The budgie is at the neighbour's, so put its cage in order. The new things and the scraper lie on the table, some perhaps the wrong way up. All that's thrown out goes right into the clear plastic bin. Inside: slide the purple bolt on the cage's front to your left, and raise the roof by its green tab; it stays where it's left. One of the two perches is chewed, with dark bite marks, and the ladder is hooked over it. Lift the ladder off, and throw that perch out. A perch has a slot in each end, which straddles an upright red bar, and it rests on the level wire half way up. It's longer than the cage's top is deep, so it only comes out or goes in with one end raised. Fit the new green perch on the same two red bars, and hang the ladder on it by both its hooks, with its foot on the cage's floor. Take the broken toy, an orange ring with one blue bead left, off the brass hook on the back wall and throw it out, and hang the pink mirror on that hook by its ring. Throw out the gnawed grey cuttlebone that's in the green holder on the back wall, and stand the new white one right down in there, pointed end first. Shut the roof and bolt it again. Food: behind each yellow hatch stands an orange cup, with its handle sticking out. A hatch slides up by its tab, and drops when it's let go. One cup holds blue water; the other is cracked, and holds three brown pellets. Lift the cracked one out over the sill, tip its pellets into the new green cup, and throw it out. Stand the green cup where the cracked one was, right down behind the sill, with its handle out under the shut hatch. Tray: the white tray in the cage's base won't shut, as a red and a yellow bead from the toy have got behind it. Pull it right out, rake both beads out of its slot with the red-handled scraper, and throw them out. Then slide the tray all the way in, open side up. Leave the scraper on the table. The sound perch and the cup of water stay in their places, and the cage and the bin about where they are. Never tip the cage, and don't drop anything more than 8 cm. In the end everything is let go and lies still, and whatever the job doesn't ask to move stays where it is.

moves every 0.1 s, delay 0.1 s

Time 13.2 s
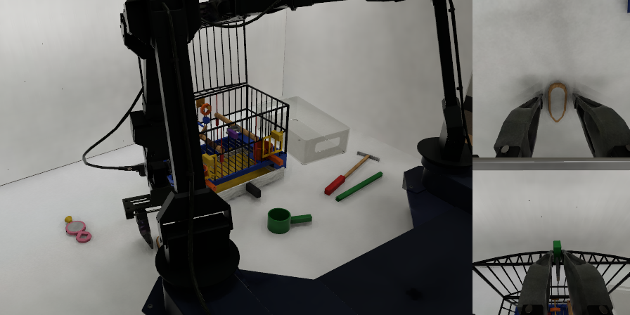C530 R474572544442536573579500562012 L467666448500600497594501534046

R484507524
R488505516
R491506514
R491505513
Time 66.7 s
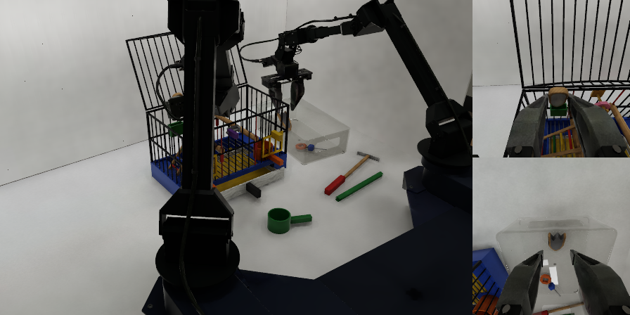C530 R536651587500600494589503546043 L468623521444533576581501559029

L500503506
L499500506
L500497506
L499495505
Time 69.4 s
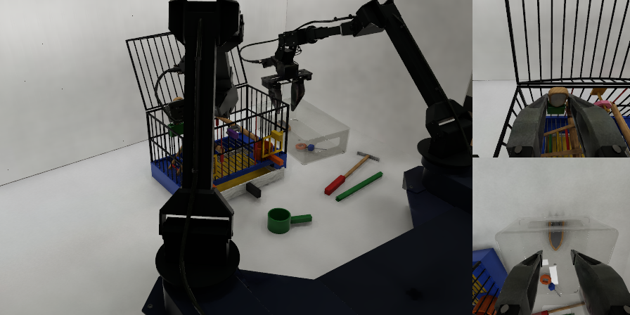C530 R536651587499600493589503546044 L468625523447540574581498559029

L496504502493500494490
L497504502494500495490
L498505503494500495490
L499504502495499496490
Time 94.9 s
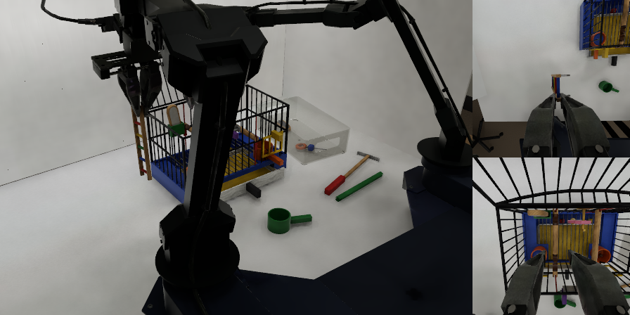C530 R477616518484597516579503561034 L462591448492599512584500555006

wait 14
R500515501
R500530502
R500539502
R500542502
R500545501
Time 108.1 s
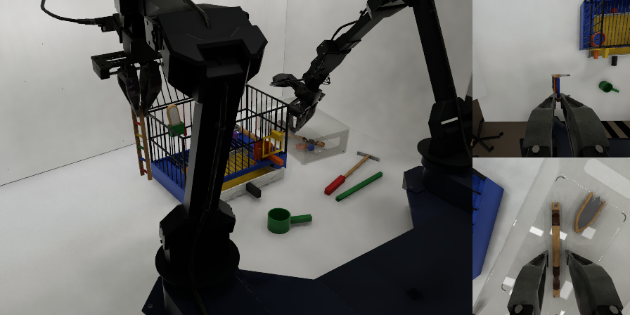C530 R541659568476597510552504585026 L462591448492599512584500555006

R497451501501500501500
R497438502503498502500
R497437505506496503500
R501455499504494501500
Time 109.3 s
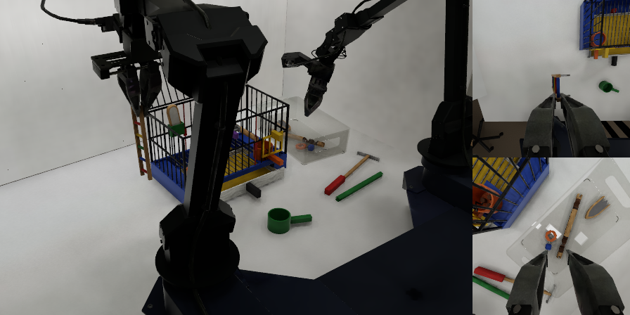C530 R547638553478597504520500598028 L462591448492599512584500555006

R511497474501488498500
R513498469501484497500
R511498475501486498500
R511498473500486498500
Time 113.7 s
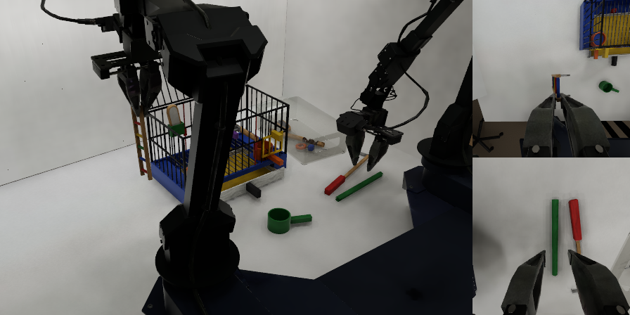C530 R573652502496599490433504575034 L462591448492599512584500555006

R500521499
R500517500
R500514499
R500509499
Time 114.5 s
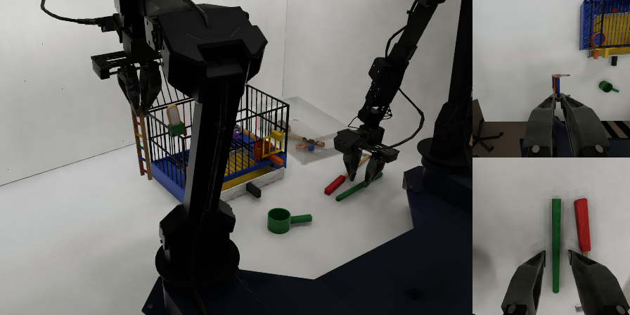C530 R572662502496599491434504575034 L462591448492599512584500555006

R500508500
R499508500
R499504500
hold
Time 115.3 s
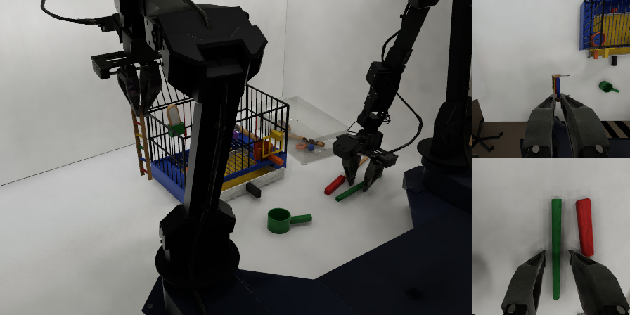C530 R572665501496600491434504575021 L462591448492599512584500555006

R500500500500499500479
R500499500500500500488
R501500500500500500488
R501500499500500500488
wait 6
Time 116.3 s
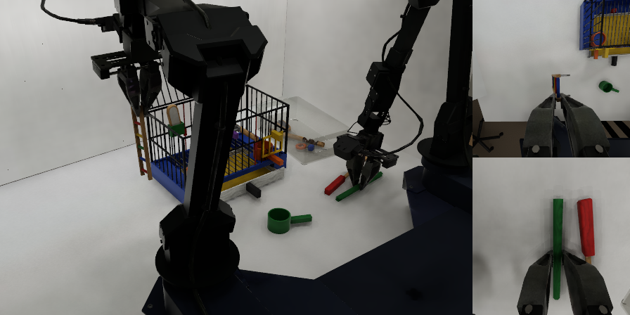C530 R572665501496600491433504574012 L462591448492599512584500555006

hold
R497483505
R494466510501501501490
R492465515498501500490
R492472518495501498490
R493479523490502495490
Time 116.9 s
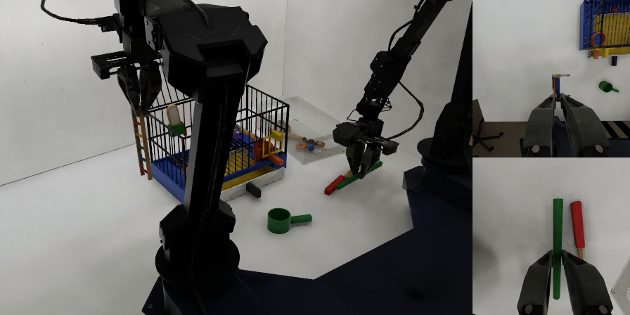C530 R571656502496599488433506574012 L462591448492599512584500555006

R494481528486504493490
R492481534485506491490
R490480538485507490490
R487479540486507490490
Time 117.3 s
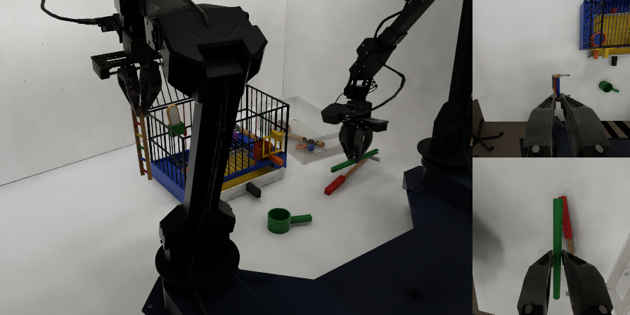C530 R569650511505596471437525573012 L462591448492599512584500555006

R485479540488507489490
R485479540489507489490
R485479539490506489490
R485480539490506489490
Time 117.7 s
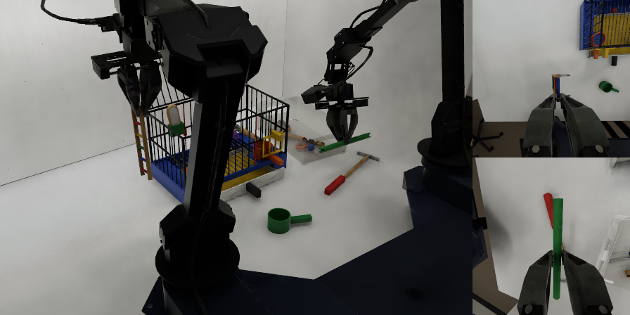C530 R563643524516587453449548571012 L462591448492599512584500555006

R484481539491506490490
R484484538492505491490
R483486538493505493490
R482489537494504495490
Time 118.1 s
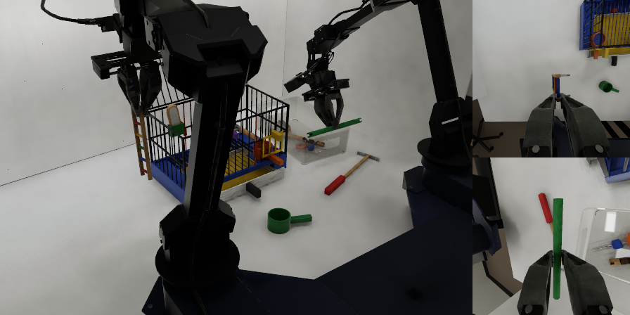C530 R558640534524579443458561567012 L462591448492599512584500555006

R481490538495504497490
R482491536495503498490
R483491535496503499490
R489492525498503500490
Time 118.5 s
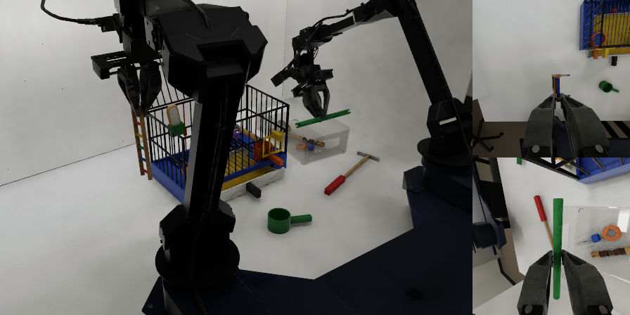C530 R552639546527571434465571561012 L462591448492599512584500555006

R490496522499503500490
R490498521500503500490
R491500519499502500490
R494500514
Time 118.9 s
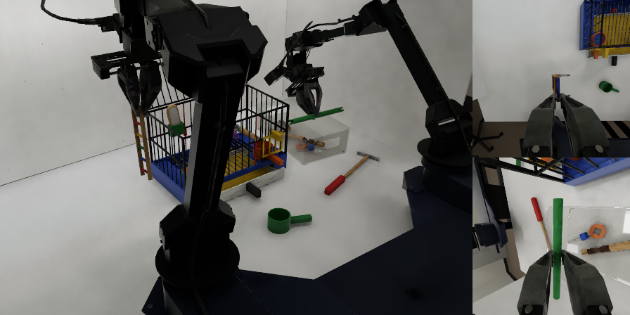C530 R549641551527568431467573559012 L462591448492599512584500555006

R497500510
R498498509503502502490
R498496508503502502490
R498495508503502502490
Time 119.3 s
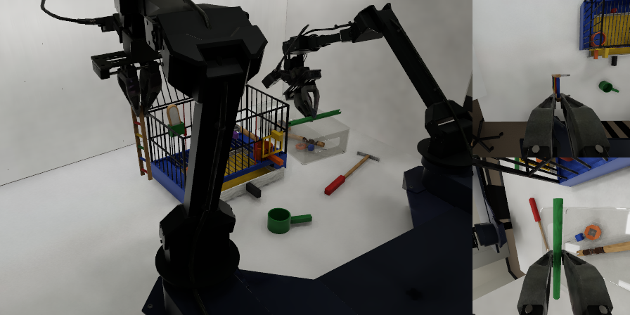C530 R548643552527566430468575558012 L462591448492599512584500555006

R499495508503502502490
R499497506502501502490
R500497505
R500500504
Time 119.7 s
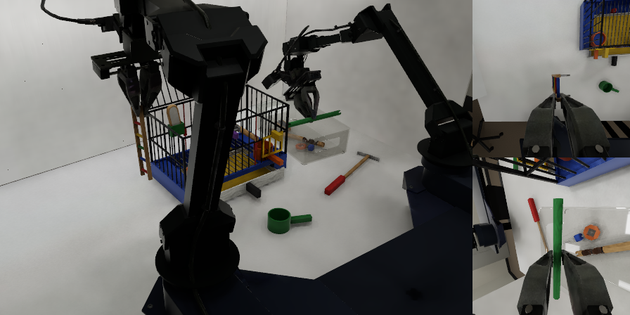C530 R548644552527567430468574559012 L462591448492599512584500555006

R501502504
R501500505
R500497505
R500496505
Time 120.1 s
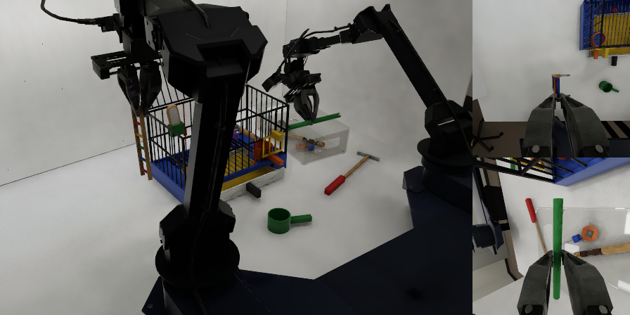C530 R548646552527567431468574559012 L462591448492599512584500555006

R500494505
R500494505
R500494505
R499494505
R499495505
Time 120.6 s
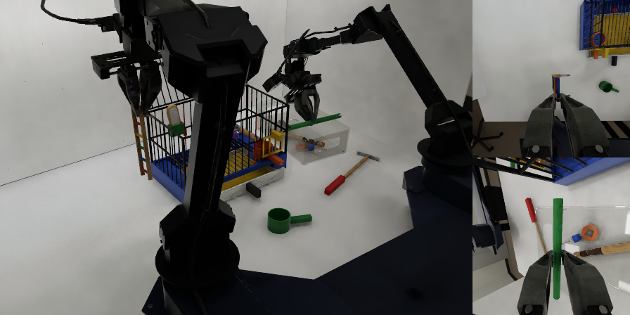C530 R549646552526567430468574559012 L462591448492599512584500555006

R499495504
R499495502
R499496501
R499496501
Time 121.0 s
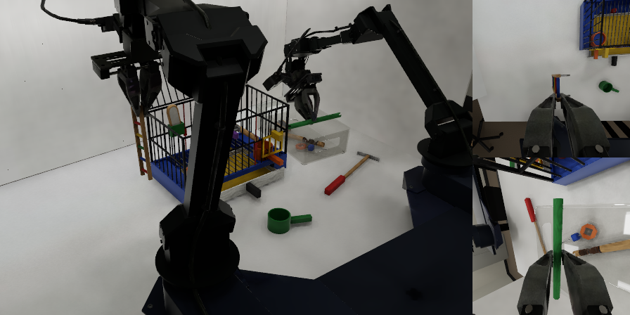C530 R549645553526567431468574559012 L462591448492599512584500555006

R499497501
R499498500
hold
hold
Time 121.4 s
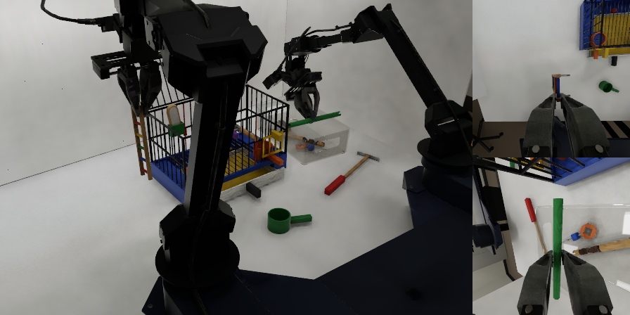C530 R549644553525568431467573560012 L462591448492599512584500555006

hold
hold
R501503499
R501506499
R501507499
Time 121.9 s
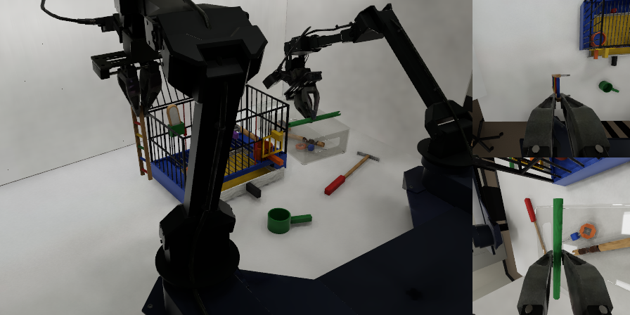C530 R548645553525568432467573560012 L462591448492599512584500555006

R501508498
R502507497
R503507496497500498490
R502506496497500498490
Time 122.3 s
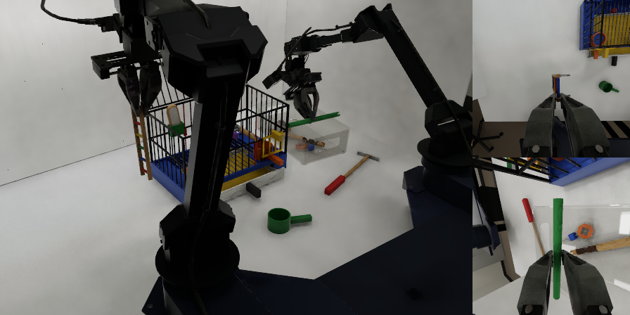C530 R548645554525569432467572561012 L462591448492599512584500555006

R502507496497500498490
R502507497497500499520
R503507497498500499520
R502507498498500499516
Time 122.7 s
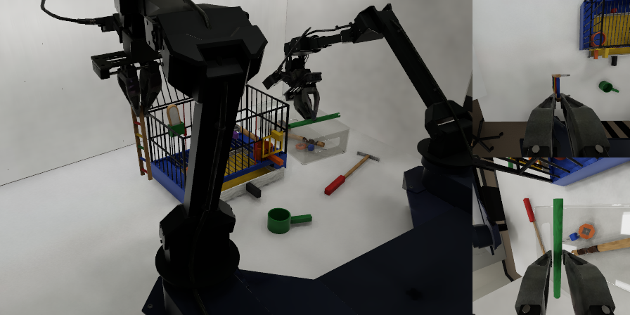C530 R548645553525569432467572560022 L462591448492599512584500555006

R501505498
R500503498
hold
hold
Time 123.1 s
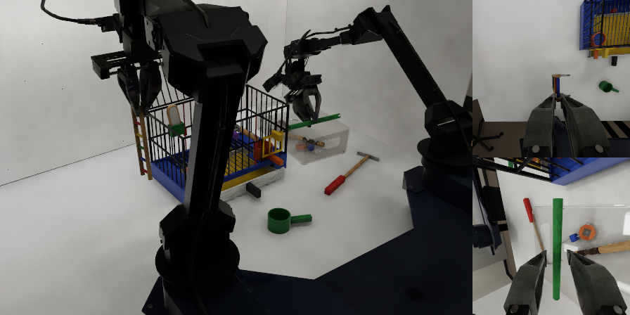C530 R549647553526567431467574559031 L462591448492599512584500555006

R500498500508501502500
R499497500516501504500
R497491502523501507500
R497488503524501507500
R496491501524500507500
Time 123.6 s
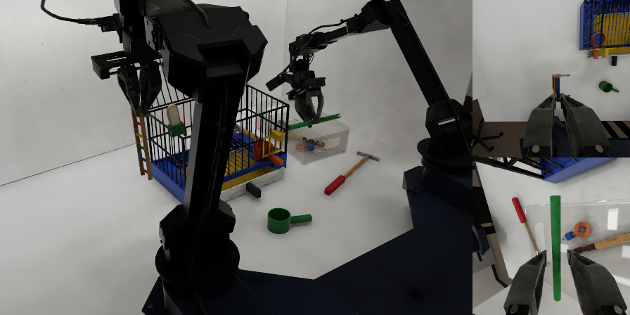C530 R550647553520581445465558573031 L462591448492599512584500555006

R496493499523500507500
R496494498523499507500
R496495498522499508500
R496495499522498508500
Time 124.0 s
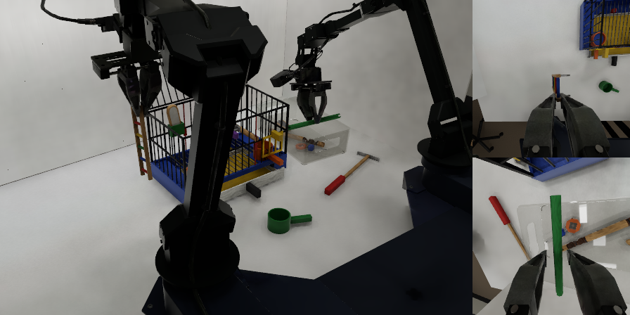C530 R550646553512594468460534585031 L462591448492599512584500555006

R496495499522498508500
R497495499522498508500
R496496499522498509500
R496497498521498510500
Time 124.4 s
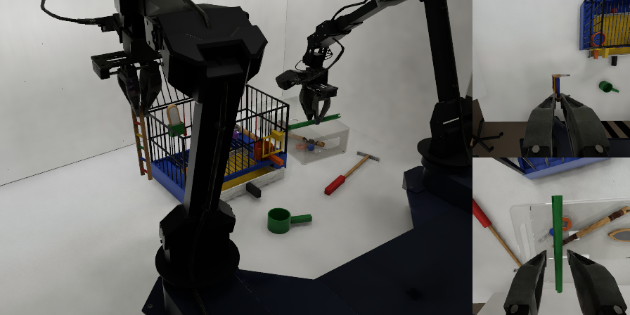C530 R550645552505599490457511590031 L462591448492599512584500555006

R496497498521498510500
R497497498520498510500
R497497499520497511500
R497499498520497511500
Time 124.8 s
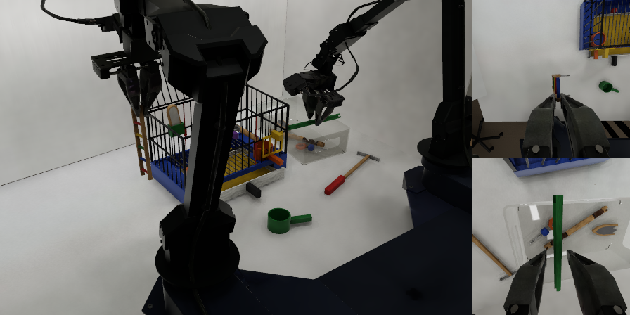C530 R550644552493599515455484588031 L462591448492599512584500555006

R497499498520497512500
R497499498519497512500
R498499498518498513500
R498499498517498513500
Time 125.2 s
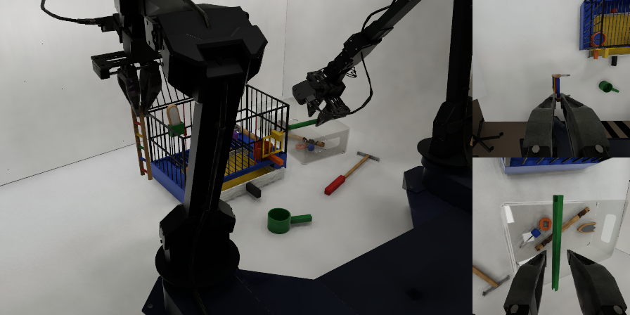C530 R550643551479591537456458579031 L462591448492599512584500555006

R499499498516498513500
R500502498514498512500
R502505497512499511500
R502507497507500508500
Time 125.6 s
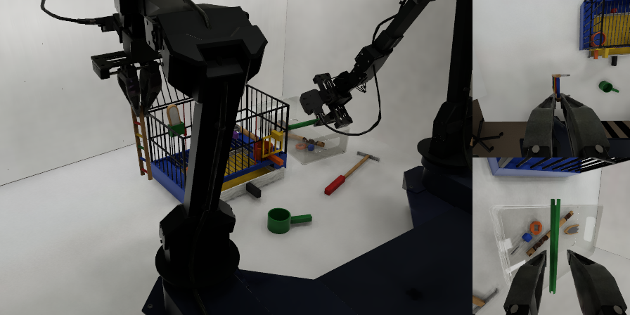C530 R550643551465578552461437567031 L462591448492599512584500555006

R502507496502500505500
R502507496
R502507496
R502507497
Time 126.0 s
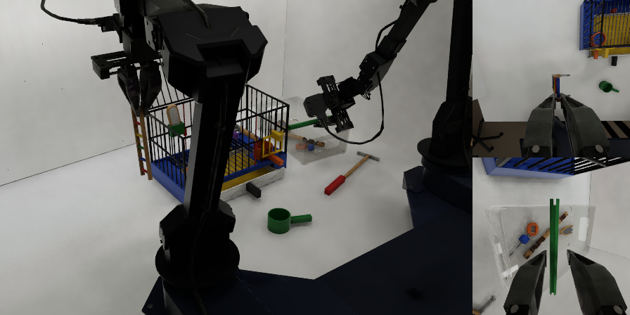C530 R550643550460573556463431563031 L462591448492599512584500555006

R502507496
R502505497
R501502499
hold
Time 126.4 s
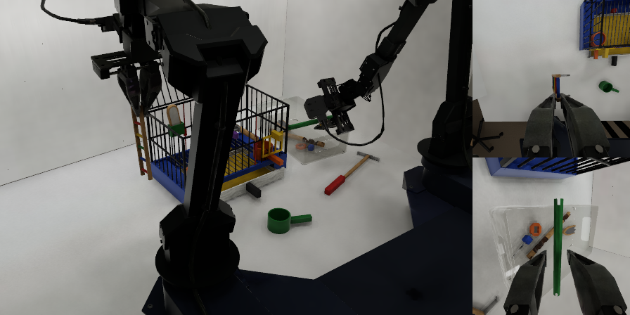C530 R550644550460573555464432564031 L462591448492599512584500555006

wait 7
R498500503
R495499504501500500500
R494498507502501500500
R494497506
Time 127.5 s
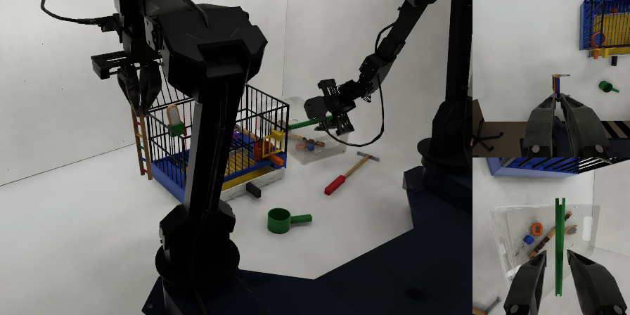C530 R551645550461574555465433565031 L462591448492599512584500555006

R494499503
R494503500501499499500
R494502500
R493499500
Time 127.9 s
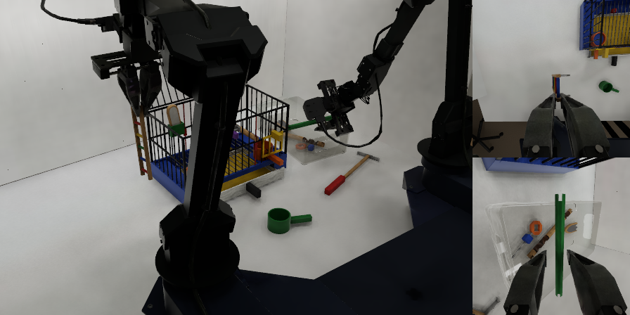C530 R551646551463574556465433565031 L462591448492599512584500555006

R493498500
R493498500
R493497501
R494497501
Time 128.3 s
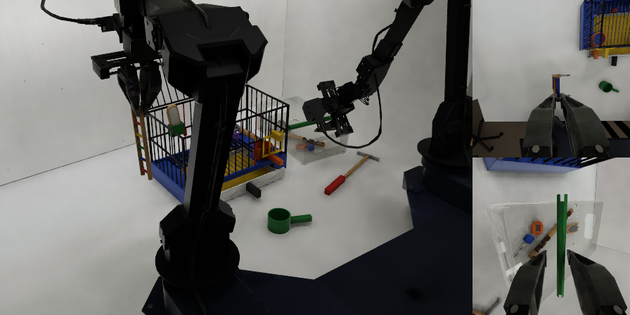C530 R551646551463574557465433565031 L462591448492599512584500555006

R496497501
R497498500
R498498500
R499499500500500500469
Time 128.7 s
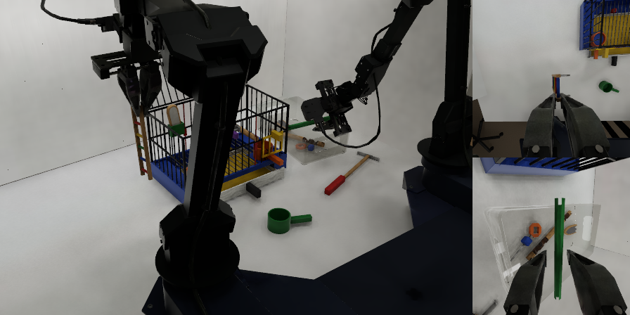C530 R550646551463573557465432564031 L462591448492599512584500555006

R500500500500500500469
R500500500499500500482
R500500500500500500489
R500500500500500501489
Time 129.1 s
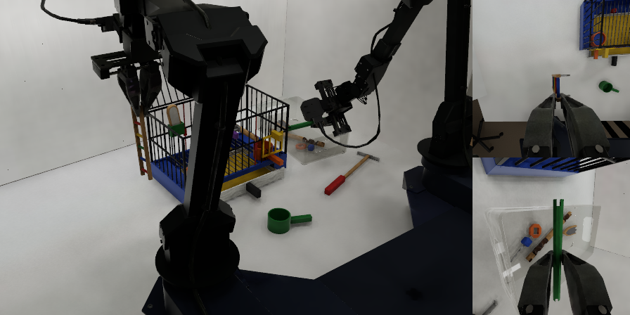C530 R549646551462574556464432564011 L462591448492599512584500555006

R500499501500500501489
hold
hold
R502500501
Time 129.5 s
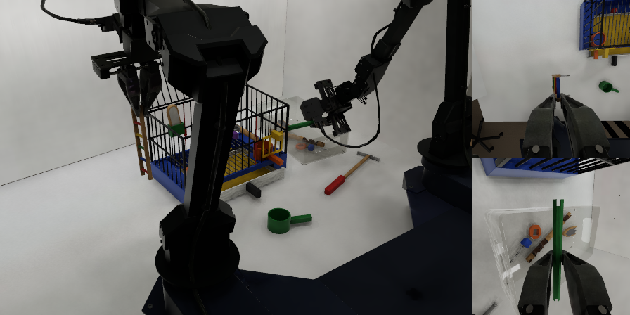C530 R549646551462573556464432564011 L462591448492599512584500555006

hold
hold
hold
R498475502499503503490
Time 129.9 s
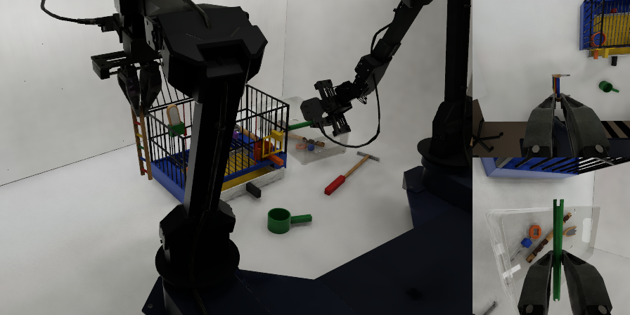C530 R549646551462573556464432564011 L462591448492599512584500555006

R496452503497506505490
R491446504495510509490
R487453502492512511490
R481460499490513513490
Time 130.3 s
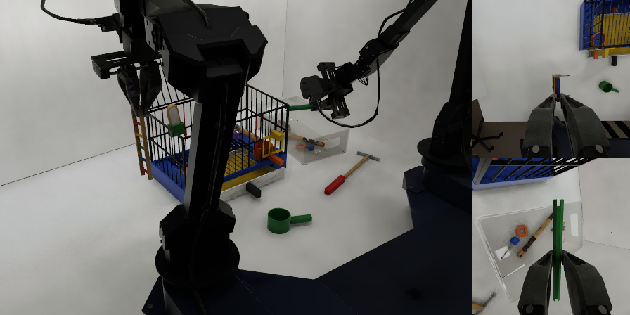C530 R548631553462574556480434573011 L462591448492599512584500555006

R477462496490513513490
R469462492489513513490
R465463489489513512490
R459463484491511509490
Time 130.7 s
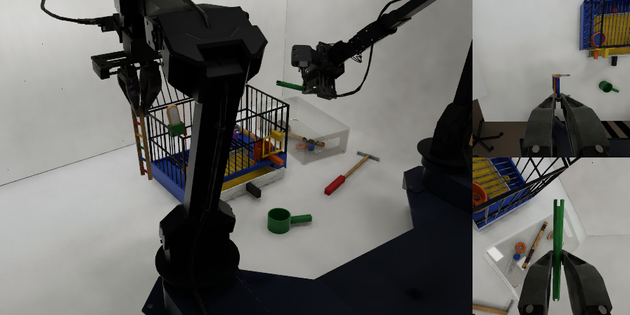C530 R541620552460575552504444583011 L462591448492599512584500555006

R455463481491510508490
R455470479492510507490
R458476480493510506490
R464483482494508505490
